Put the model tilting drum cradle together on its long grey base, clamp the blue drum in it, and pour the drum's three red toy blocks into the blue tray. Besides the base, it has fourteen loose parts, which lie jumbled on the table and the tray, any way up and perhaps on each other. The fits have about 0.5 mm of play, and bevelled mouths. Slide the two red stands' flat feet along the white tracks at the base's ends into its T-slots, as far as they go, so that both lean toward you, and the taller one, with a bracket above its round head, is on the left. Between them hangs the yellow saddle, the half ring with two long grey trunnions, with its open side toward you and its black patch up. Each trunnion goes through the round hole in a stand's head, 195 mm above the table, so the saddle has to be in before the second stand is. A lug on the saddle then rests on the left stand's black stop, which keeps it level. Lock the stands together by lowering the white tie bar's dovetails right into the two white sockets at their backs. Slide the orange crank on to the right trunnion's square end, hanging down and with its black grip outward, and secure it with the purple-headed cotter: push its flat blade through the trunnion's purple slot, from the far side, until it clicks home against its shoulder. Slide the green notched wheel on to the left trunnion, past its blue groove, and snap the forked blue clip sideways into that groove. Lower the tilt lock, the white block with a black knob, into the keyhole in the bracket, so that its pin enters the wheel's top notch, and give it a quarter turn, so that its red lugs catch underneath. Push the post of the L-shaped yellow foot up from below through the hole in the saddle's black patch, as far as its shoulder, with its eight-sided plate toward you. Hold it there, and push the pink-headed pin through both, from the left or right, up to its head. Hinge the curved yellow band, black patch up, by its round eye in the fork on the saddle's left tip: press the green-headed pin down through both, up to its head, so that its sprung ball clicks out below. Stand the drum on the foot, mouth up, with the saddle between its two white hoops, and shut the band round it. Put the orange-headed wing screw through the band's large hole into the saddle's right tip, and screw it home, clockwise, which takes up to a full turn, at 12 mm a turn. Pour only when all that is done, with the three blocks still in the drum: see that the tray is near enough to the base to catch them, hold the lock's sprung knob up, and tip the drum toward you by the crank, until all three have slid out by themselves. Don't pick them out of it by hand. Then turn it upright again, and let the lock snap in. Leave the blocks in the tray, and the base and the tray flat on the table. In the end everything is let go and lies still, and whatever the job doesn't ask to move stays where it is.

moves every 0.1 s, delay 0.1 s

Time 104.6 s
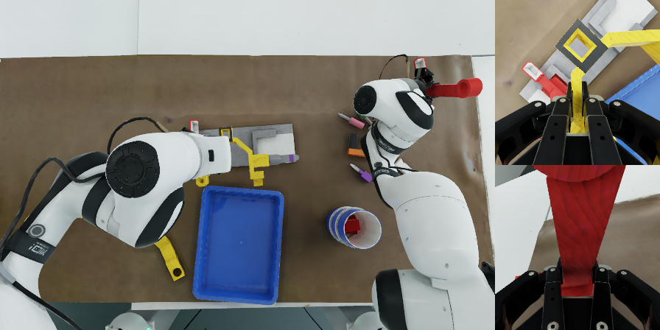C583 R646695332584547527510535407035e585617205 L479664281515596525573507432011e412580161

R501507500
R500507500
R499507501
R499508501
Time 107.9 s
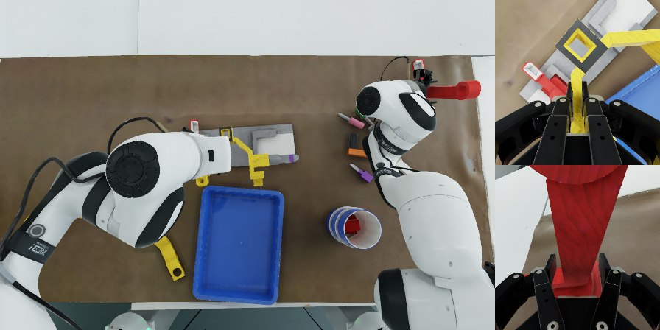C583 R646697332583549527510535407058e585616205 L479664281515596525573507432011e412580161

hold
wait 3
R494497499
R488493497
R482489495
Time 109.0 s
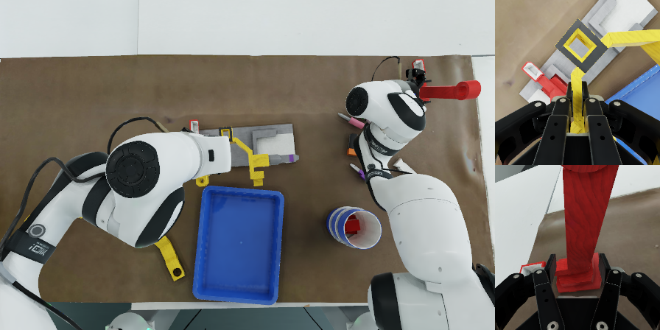C583 R639695331584547527511534407058e582615204 L479664281515596525573507432011e412580161

R477475468497500504500
R488475452493500506500
R497476439490499507500
R506477430487499509500
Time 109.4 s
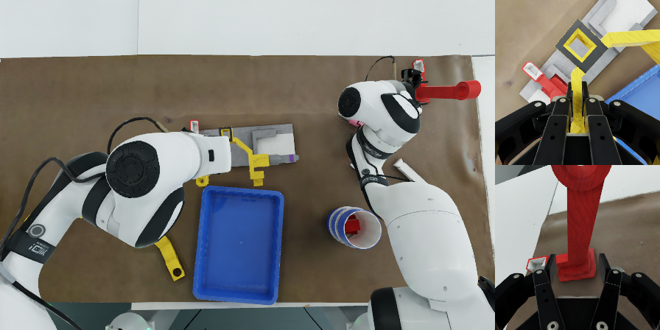C583 R633688326584548525510532406058e580609199 L479664281515596525573507432011e412580161

R510478425485498510500
R512477419483497513500
R511476415482497514500
R512474409479496521500
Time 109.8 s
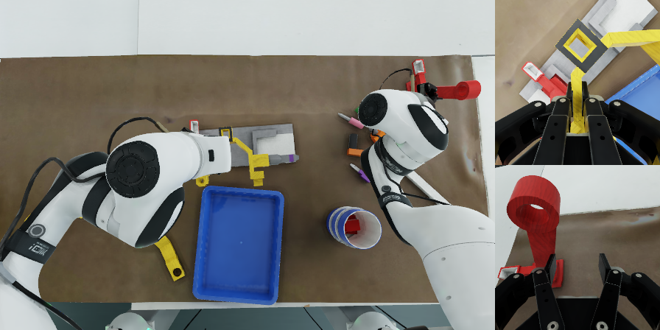C583 R639681309581556517508518402058e586596188 L479664281515596525573507432011e412580161

R514472406476495526500
R516470415476494533500
R519469425478494538500
R518472445483494540500
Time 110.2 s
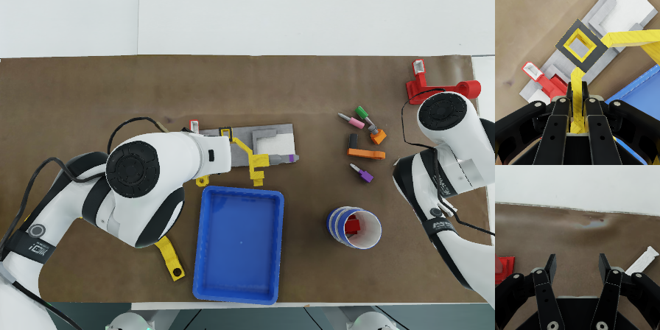C583 R645673286564577500507494400058e597583174 L479664281515596525573507432011e412580161

R517476461488495539500
R516480484493496539500
R515483502497497539500
R516486520502498538500
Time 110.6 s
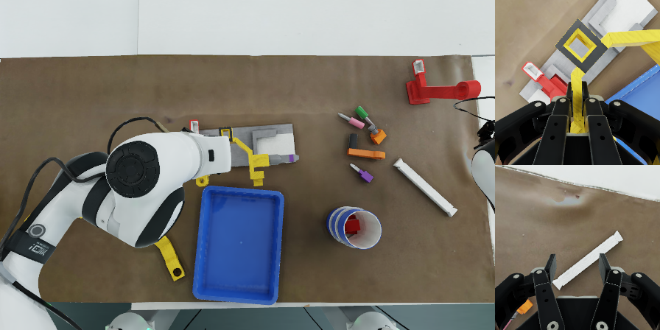C583 R651666274524596490516486402058e607579167 L479664281515596525573507432011e412580161

R520490534505499537500
R521498552509499534500
R521504564511500531500
R518510573512500526500
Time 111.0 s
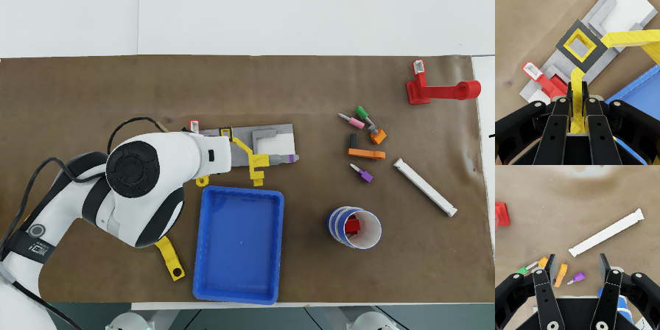C583 R654661283481598499519502402058e612585177 L479664281515596525573507432011e412580161

R515512575513500522500
R512511571513501518500
R510508566513501516500
R506507558511501513500
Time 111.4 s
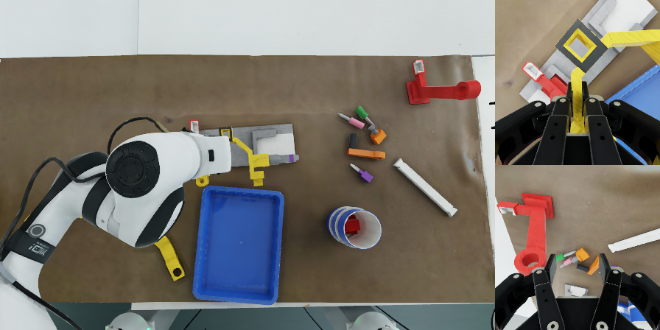C583 R657665305458590514514522403058e622599194 L479664281515596525573507432011e412580161

R503508552510501511500
R496515540507501507500
R491522531504501505500
R488523522503502502500
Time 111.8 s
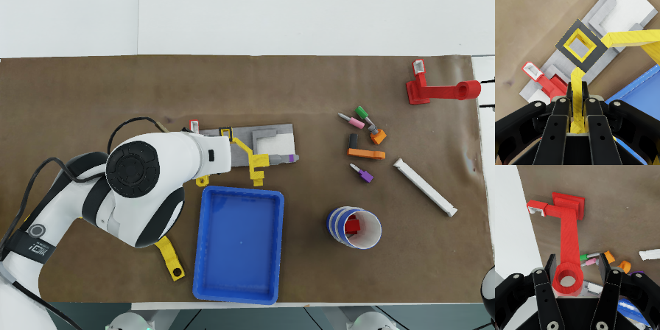C583 R655670319448583522511532406058e629611202 L479664281515596525573507432011e412580161

R488521518502502501500
R491516512
R492513508
R496508506502502501500
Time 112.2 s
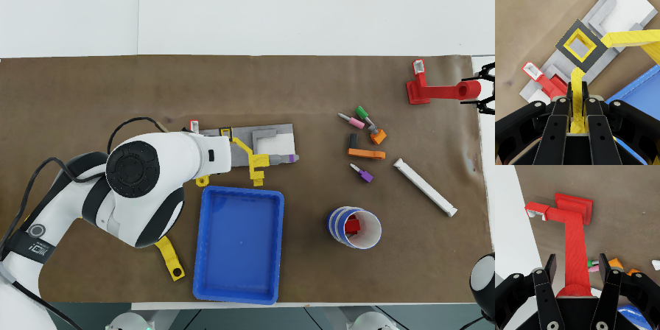C583 R650679324448582522512533406058e628616205 L479664281515596525573507432011e412580161

R498506504502503501500
R499504502501503501500
R499503501
hold
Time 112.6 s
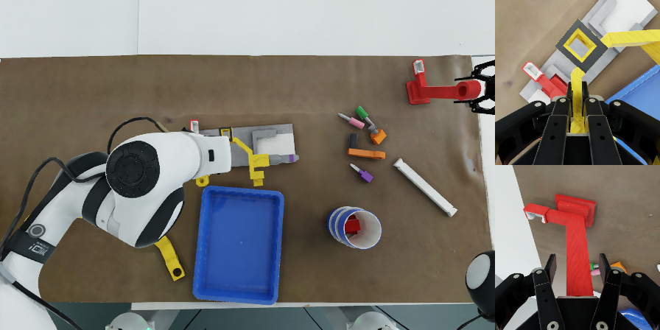C583 R649681326448582522511533406058e628617206 L479664281515596525573507432011e412580161

hold
R502499500
R503498500502502501500
R502497499
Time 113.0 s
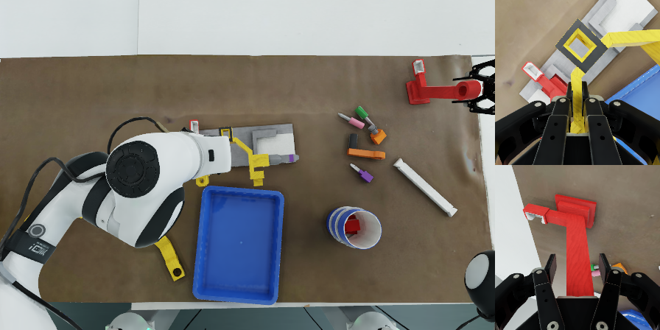C583 R648682326448582523511533406058e627617206 L479664281515596525573507432011e412580161

R501496498
R501494496
R500493496
R500494496
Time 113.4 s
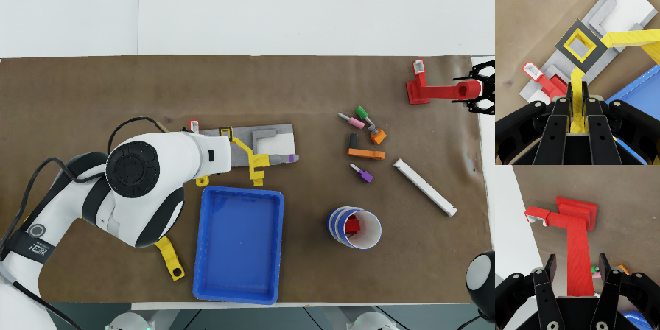C583 R649683327448582524509534406058e628616205 L479664281515596525573507432011e412580161

R500497498
hold
R500502500
R500503500
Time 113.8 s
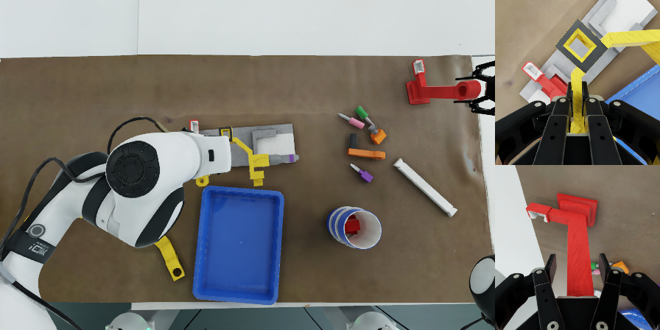C583 R649681326447581525509535407058e628615204 L479664281515596525573507432011e412580161

R501502500
R501502501
R501501501
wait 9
R499504502
R497507503
R495510504
R494513504
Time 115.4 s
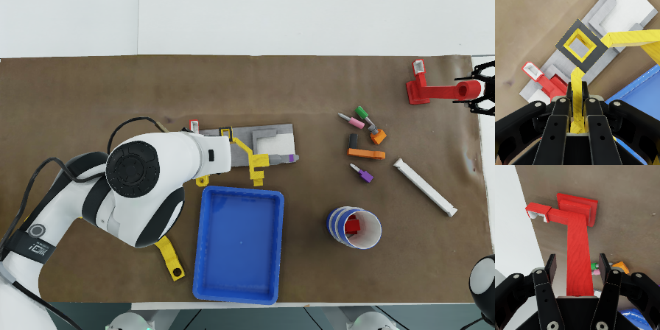C583 R648681326447581525509535407058e627615205 L479664281515596525573507432011e412580161

R494515504
R494515503
R494515503
R494514502
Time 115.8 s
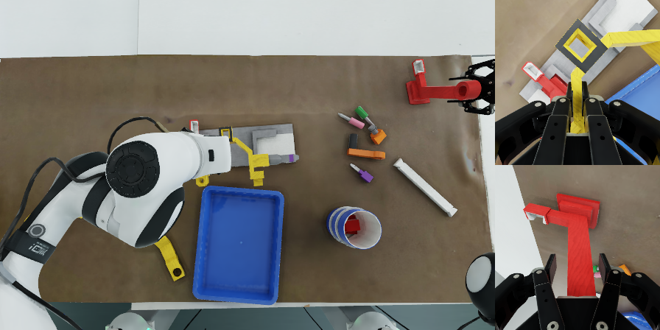C583 R646684327447581525510535407058e627616205 L479664281515596525573507432011e412580161

R493514502
R493513502
R493513502
R493514502
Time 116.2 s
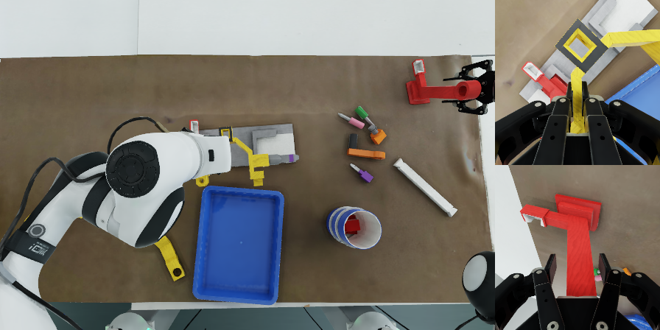C583 R645687328447581525510535407058e626617206 L479664281515596525573506432011e412580161

R494513502
R494512502
R495510501
R496508501
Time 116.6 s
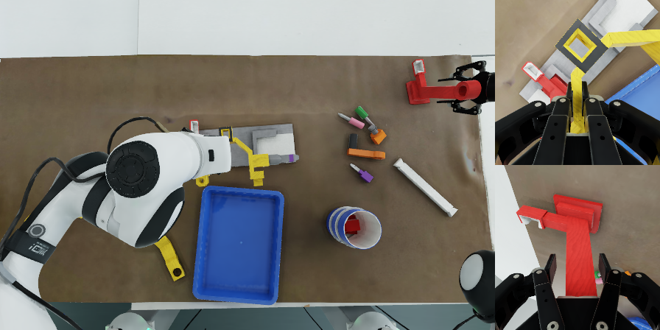C583 R643690329448582524510534407058e625617207 L479664281515596525573506432011e412580161

R498506500
R499505500
R499505500
R499504500
R499504500
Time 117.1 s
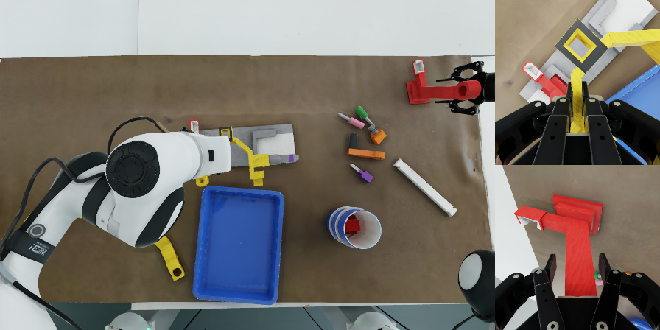C583 R643691329448582524510534407058e625618207 L479664281515596525573506432011e412580161

R498502500
hold
hold
hold
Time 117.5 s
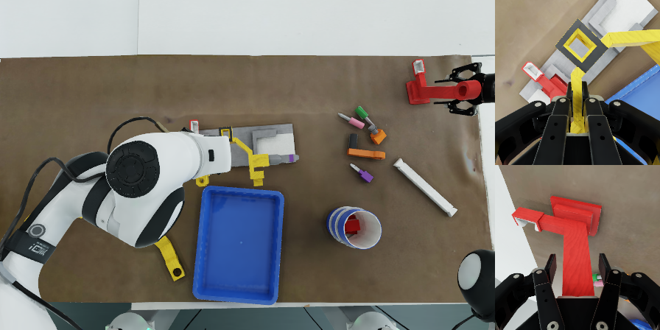C583 R642692329448582524510534407058e625618207 L479664281515596525573506432011e412580161

hold
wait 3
R500499500500501500460
R501499500500501500460
R501499499499500500460
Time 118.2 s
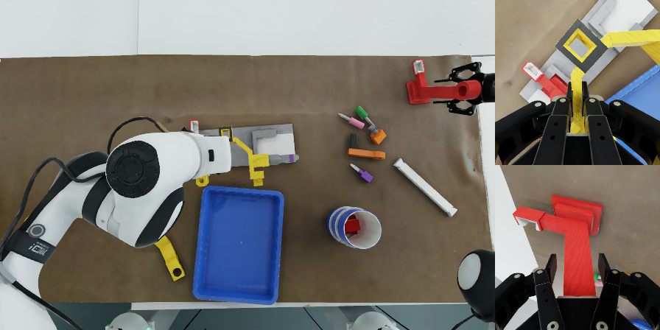C583 R642692329448582525510534407049e625618207 L479664281515596525573506432011e412580161

R500499499499500500460
R500499499499500500466
R500499499499500500465
R500499499499500500466
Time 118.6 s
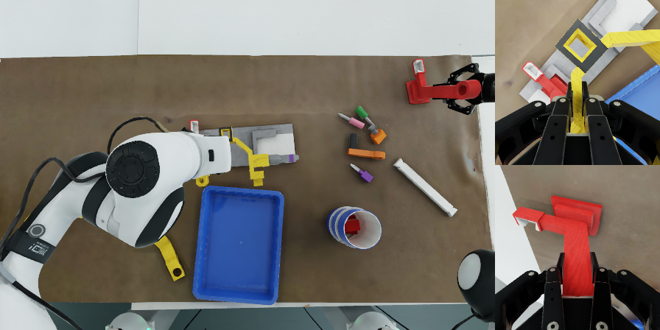C583 R642692329448582525510535407035e625618207 L479664281515596525573506432011e412580161

hold
hold
hold
hold
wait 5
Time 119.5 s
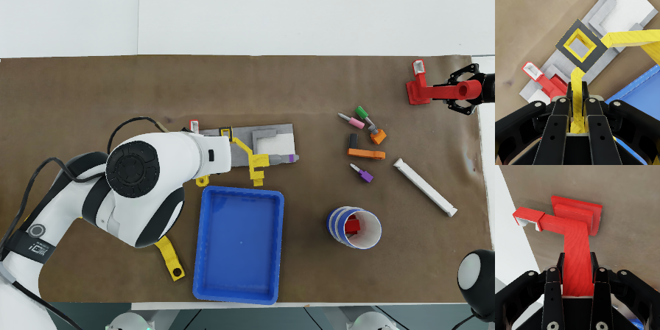C583 R642692329447582524510534406035e625618207 L479664281515596525573506432011e412580161

hold
R500494501
R500488501
R501481500
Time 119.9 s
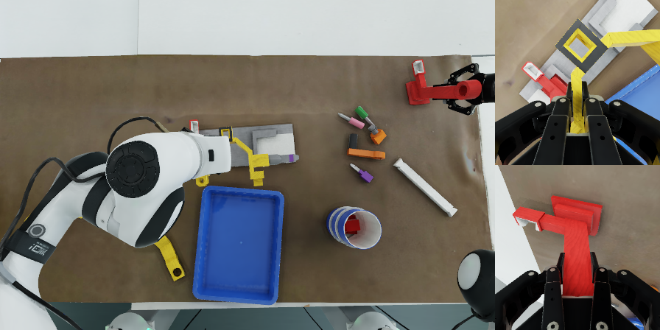C583 R642691329447582524509534406035e625618207 L479664281515596525573506432011e412580161

R501475500
R500465497
R498457494
R491457492501501500490
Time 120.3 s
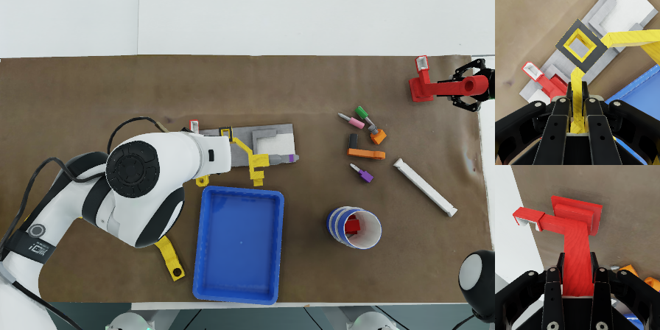C583 R641685329447581524509534406035e625617206 L479664281515596525573506432011e412580161

R484461491
R469473492500502500490
R455485492
R438495492500503501490
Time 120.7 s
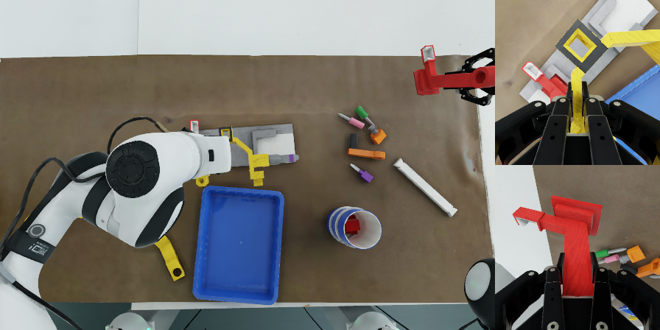C583 R636673330446580526507535407035e622611204 L479664281515596525573506432011e412580161

R427500493500504501490
R418502487500504501490
R413502482500503502490
R413502474501503501490
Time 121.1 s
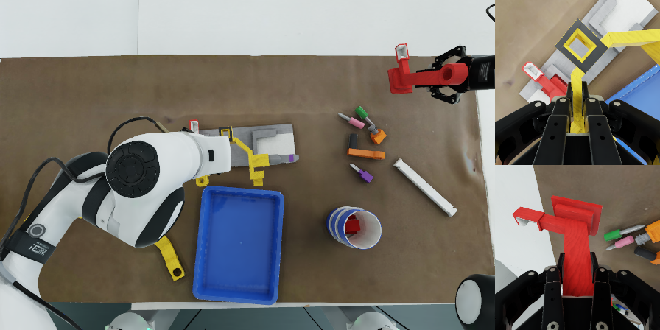C583 R614672331445579526505534406035e613604200 L479664281515596525573506432011e412580161

R415502468
R418503460500502500490
R420504455
R424505449
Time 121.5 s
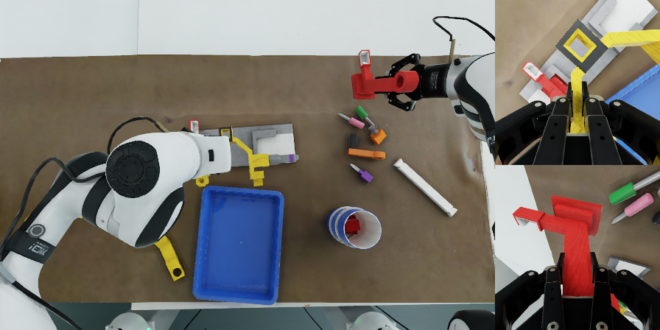C583 R587674325444578527502534406035e603596193 L479664281515596525573506432011e412580161

R426506445
R430507439500500497490
R433507436500499496490
R441506435501499495490
